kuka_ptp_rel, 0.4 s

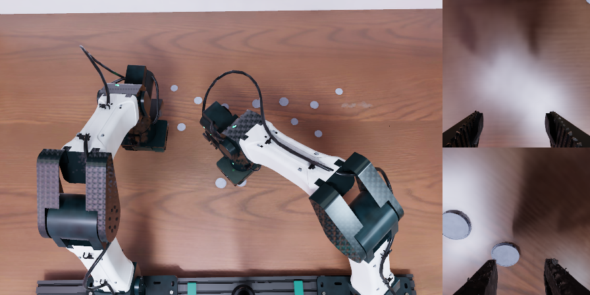R joints 44 118 84 -55 0 2, 278 9 42, 1 0 -100, 67 -75 0, 35. L joints -5 110 73 -54 1 0, 335 229 54, -2 0 -100, -7 -100 0, 38. Camera 30 25 906, 33 4 -94, 0 -100 -4

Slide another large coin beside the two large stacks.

R: PTP_REL {A1 -13.05, A2 9.52, A3 15.76, A4 -5.11, A5 0.63, A6 11.72}
R: GRIP(34.6)
L: GRIP(39.4)
